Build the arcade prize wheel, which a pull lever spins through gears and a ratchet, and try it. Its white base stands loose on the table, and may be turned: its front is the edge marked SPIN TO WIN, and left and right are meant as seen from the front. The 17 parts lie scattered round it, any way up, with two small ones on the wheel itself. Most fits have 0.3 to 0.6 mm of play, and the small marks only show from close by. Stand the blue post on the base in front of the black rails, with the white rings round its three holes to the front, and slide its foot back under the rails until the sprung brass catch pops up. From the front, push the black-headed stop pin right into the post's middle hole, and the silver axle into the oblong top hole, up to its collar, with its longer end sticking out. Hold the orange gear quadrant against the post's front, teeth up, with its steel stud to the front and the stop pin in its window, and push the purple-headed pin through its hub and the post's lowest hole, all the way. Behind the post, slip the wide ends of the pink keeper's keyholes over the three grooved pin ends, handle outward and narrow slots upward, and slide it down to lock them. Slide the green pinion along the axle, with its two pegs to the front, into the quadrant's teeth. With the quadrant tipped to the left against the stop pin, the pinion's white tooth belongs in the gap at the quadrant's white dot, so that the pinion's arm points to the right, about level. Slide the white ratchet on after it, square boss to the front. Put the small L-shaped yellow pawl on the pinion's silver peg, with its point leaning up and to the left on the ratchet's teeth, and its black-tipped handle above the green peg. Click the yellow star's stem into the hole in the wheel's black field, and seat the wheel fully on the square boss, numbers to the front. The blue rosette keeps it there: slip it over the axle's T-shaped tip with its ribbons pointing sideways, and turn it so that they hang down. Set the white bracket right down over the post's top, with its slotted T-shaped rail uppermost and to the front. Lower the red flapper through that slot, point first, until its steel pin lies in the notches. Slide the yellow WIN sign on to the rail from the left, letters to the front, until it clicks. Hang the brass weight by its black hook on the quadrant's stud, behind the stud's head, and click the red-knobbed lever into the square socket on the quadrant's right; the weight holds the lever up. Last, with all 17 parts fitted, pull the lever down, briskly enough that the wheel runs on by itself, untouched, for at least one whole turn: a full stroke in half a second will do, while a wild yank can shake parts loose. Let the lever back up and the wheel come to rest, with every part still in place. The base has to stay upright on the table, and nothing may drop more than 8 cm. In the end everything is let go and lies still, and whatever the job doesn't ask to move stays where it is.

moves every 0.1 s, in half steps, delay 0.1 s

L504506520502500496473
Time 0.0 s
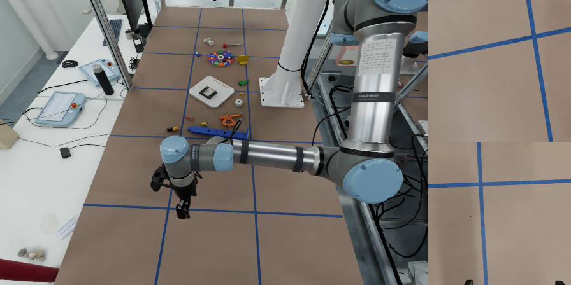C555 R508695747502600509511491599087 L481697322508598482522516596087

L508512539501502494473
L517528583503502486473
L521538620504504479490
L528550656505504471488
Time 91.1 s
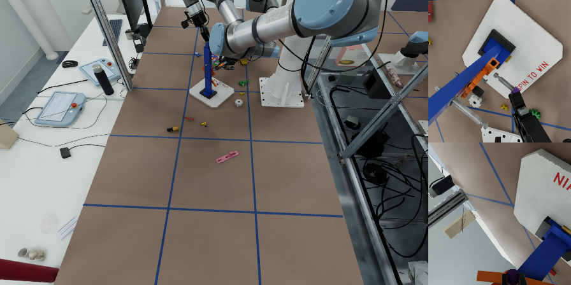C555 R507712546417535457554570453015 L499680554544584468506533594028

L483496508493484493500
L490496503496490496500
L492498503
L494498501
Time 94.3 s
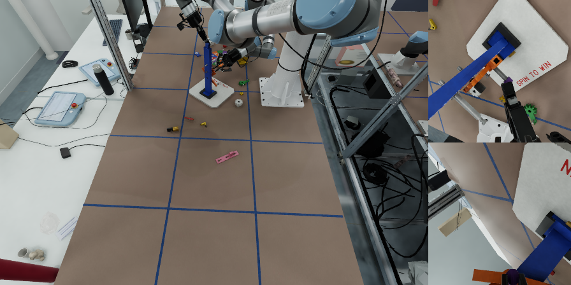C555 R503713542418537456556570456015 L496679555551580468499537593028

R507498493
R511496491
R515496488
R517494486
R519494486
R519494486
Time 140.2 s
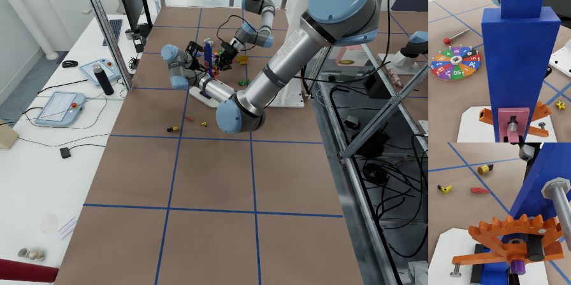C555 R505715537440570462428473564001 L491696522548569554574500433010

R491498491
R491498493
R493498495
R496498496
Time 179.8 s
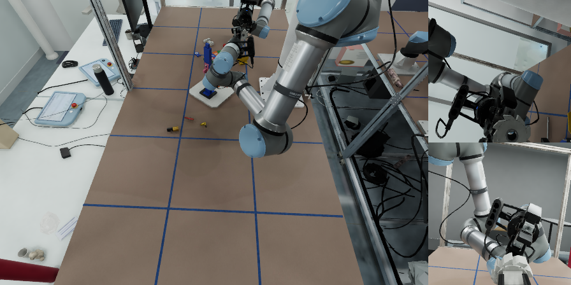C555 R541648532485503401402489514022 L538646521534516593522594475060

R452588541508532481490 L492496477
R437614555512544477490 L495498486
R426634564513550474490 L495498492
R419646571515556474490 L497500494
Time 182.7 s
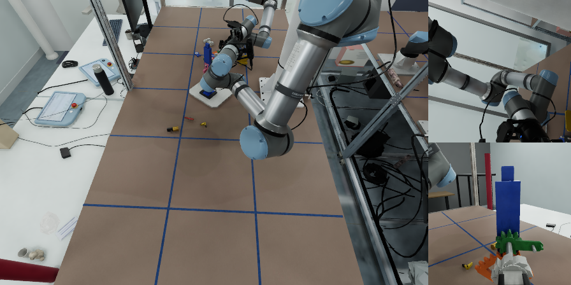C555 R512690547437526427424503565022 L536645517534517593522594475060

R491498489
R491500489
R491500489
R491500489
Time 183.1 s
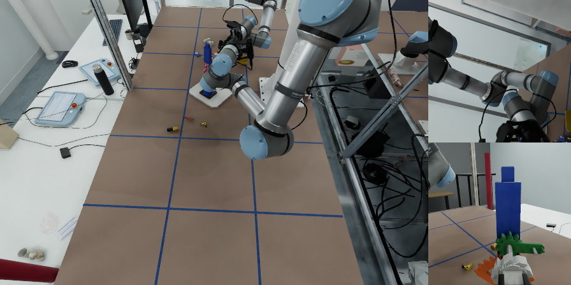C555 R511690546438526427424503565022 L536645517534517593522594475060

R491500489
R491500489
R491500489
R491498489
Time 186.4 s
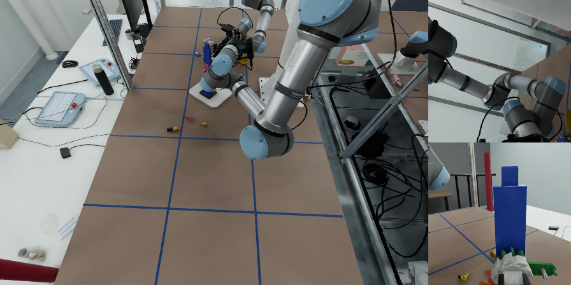C555 R503690536438526426424503565022 L537645517534517593522594475060

R502500502502500500512
R502500502502500500512
R502500502500500500512
R502500502500500500512
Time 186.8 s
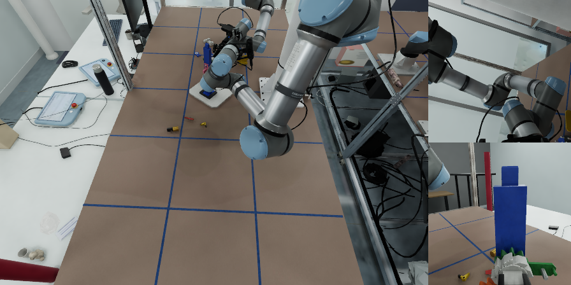C555 R503690536438527427424503565029 L537645517534517593522594475060

hold
R512494515
R523490526
R532486537
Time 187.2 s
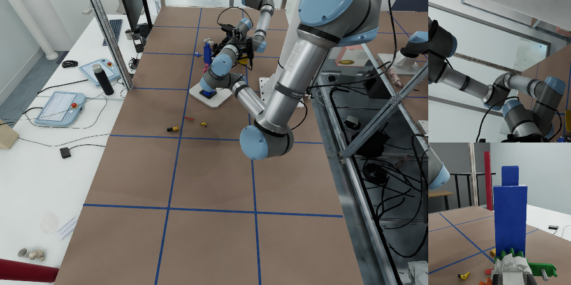C555 R503690536438527427424503565034 L537645517534517593522594475060

R541482546
R539484544
R534486539
R525490528
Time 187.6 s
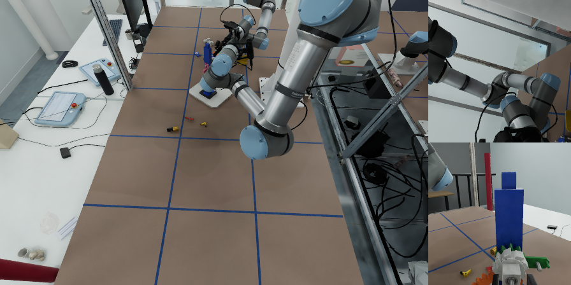C555 R507688541438527427424503565034 L537645517534517593522594475060

R516494516
R509496509
R504498504
hold
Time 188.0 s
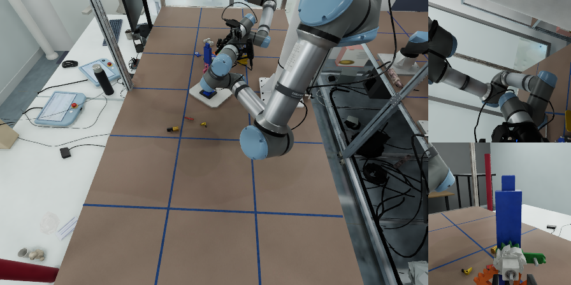C555 R510687544438527427424503565034 L537645517534517593522594475060

hold
hold
hold
L493514489495496494466
L486528479493492489466
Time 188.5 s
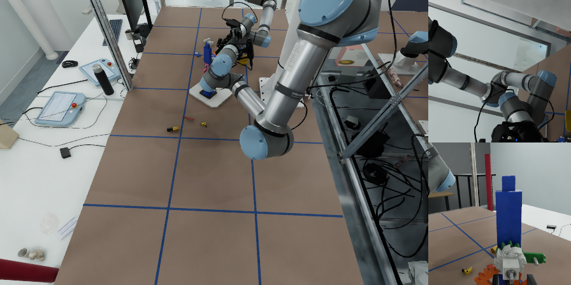C555 R510687544438527427424503565034 L537645517534517593522594475060

L469560457483482474466
L455588436476472462490
L443616417469462451480
L436634404464456443500
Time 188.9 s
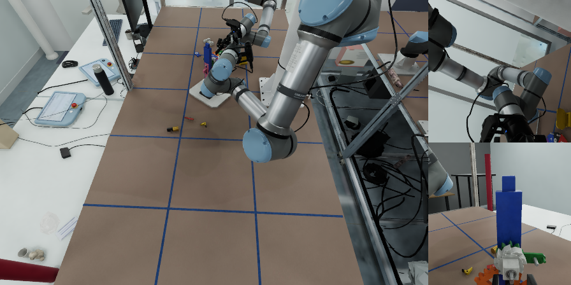C555 R510687544438527427424503565034 L534651513530519594532590471028

L431646395463452439500
L428654391463448437500
L428656387463446436500
L428658387463444436500
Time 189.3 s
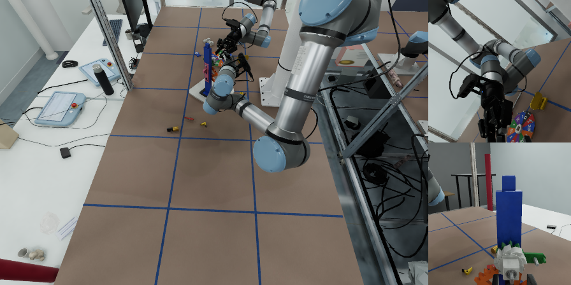C555 R510687544438527427424503565034 L525668501517528595558575468026

L428660385465442437500
L428660385465442439500
L428660385468440441500
L428660385468440441500
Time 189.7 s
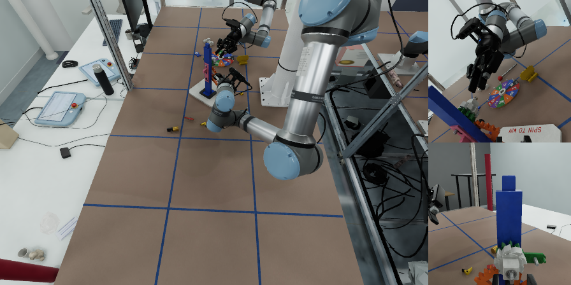C555 R510687544438527427424503565034 L516686487504539592582552475026

L427660383468438443500
L427660383468436445500
L427658383470436449500
L428658385471436451500
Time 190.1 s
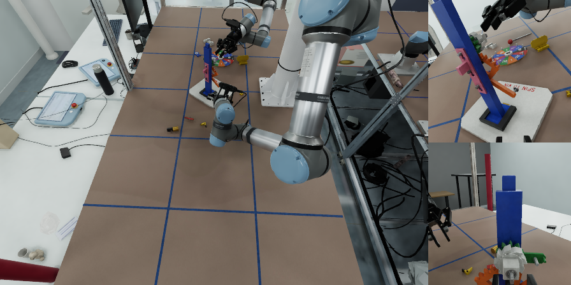C555 R510687544438527427424503565034 L507705474492551585596528492026

L432648390473438455500
L437640398476442458500
L446620411480448466500
L456604422483456472500
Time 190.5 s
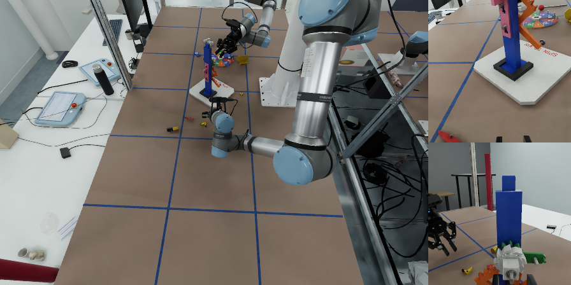C555 R510687544438527427424503565034 L499723461482563576598510515026

L468580441486466479500
L475562454490474485500
L485540469493482491500
L492526481495490494500
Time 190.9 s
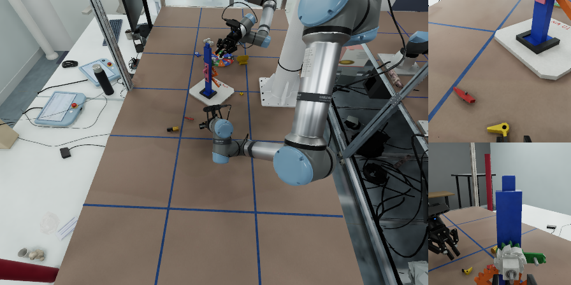C555 R510687544438527427424503565034 L494733453477569568595502530026

L497514490498494496500
L499508494
L500506496
L500504498
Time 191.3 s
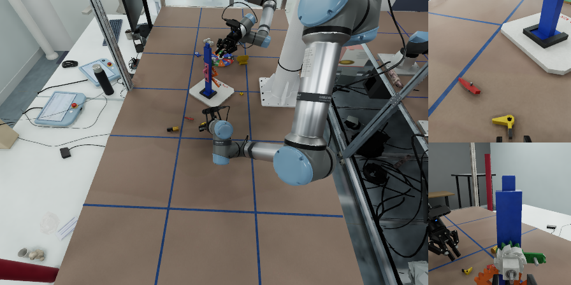C555 R510687544438527427424503565034 L493735452476570567594501533026

L500504498
hold
hold
hold
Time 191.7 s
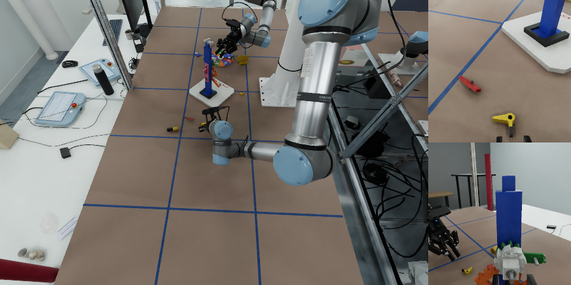C555 R510687544438527427424503565034 L493736451476571566594500534026

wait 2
L497512514
L493524525
L489532533
L488536537
L488536537
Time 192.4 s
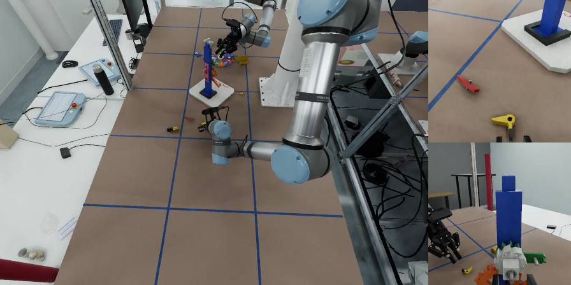C555 R510687544438527427424503565034 L493738454476571566594500534026

L488536535
L487532533
L489530529
L491524525
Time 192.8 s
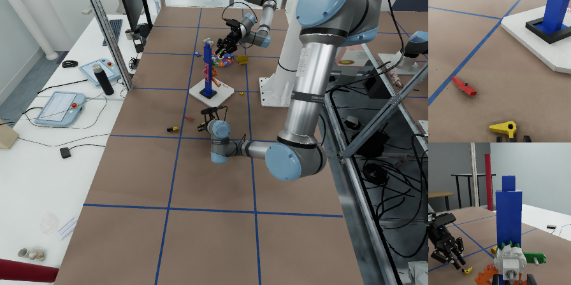C555 R510687544438527427424503565034 L491742458476571566594500534026

L492520521
L495514515
L497508508
L498504504500500502474
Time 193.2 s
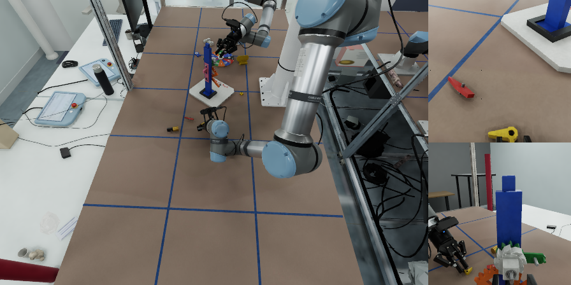C555 R510687544438527427424503565034 L490745460476571566594500534026

L498500502500500502474
L498500500500500502474
hold
L500498500500500500489
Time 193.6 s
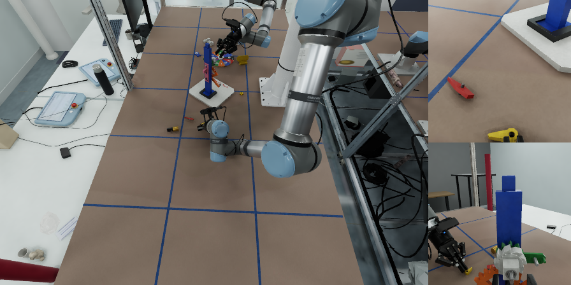C555 R510687544438527427424503565034 L490746461476571566594501534007

hold
hold
L500480500
L500460500
L502438498498502502496
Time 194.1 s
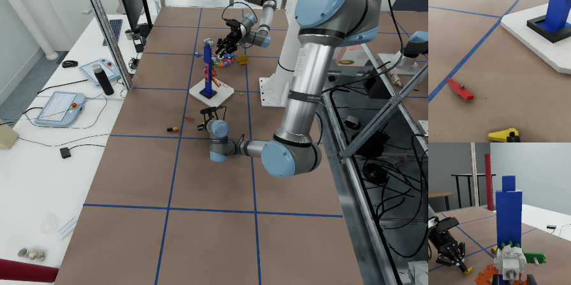C555 R510687544438527427424503565034 L490745461476571567594501533004

L502422498497502506496
L514428499486508518496
L526440501475514529496
L543460504458526545496
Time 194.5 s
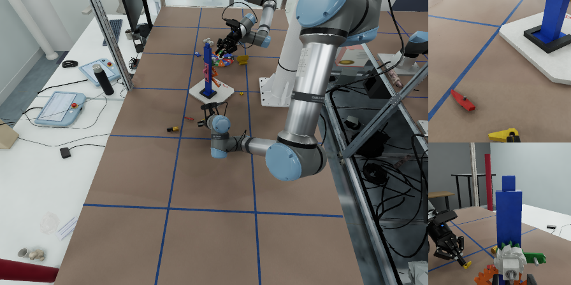C555 R510687544438527427424503565034 L491737461475571565595504532004

L559476506444538556496
L569488507430550566496
L575494506419560569496
L579496506411570570496
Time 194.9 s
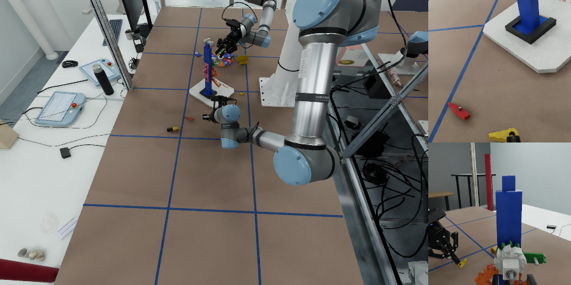C555 R510687544438527427424503565034 L497733462467577554594530515004

L581496508405576568496
L583496507400584565496
L583496507398588563496
L583496507394594559496
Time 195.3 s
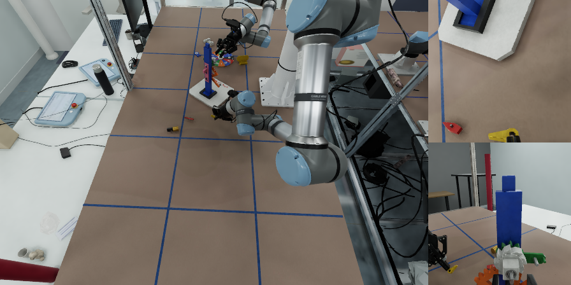C555 R510687544438527427424503565034 L506733463457583534580553472004

L583496507391598558496
L583494507387604554496
L581494510385606552496
L580494512386606548496
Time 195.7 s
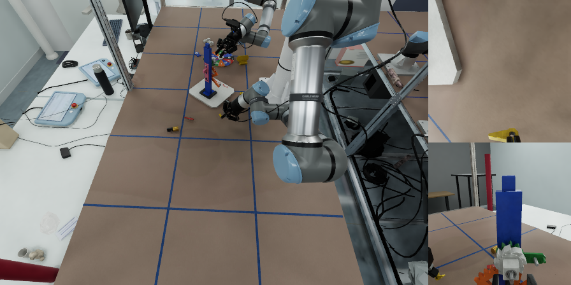C555 R510687544438527427424503565034 L516733464446583516545545423004

L576492514388604546496
L568494513400596541496
L562496512409586536496
L549510511427568528496
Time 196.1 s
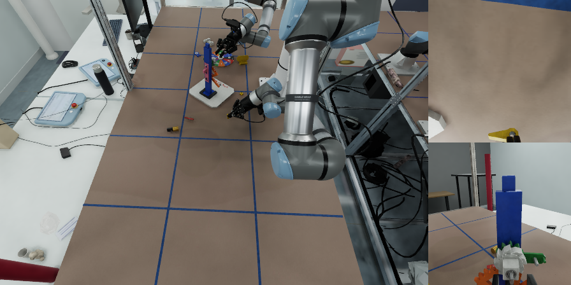C555 R510687544438527427424503565034 L525733465435576505501507400004

L539522510442554522496
L525540507461536514496
L517554504477522508496
L508554501486512505496
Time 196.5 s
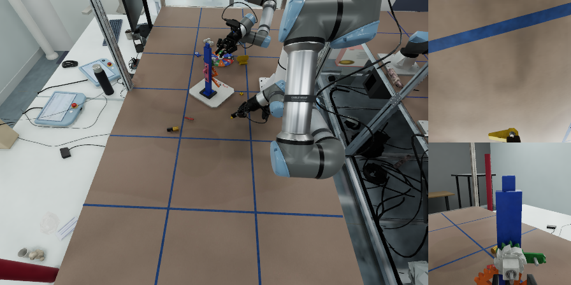C555 R510687544438527427424503565034 L530735466428570502477480405004

L504550502494506503496
L502540500
L500532500
L500522500
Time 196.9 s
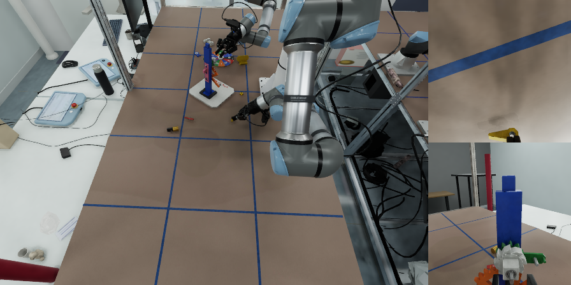C555 R510687544438527427424503565034 L531741467427569502474476407004

L500514500
L500508500
L500504500
hold
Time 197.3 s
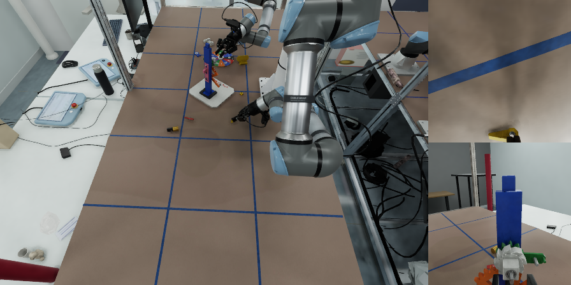C555 R510687544438527427424503565034 L531743467427569503474476407004

hold
hold
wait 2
L500500500500500500514
L500500500500500500513
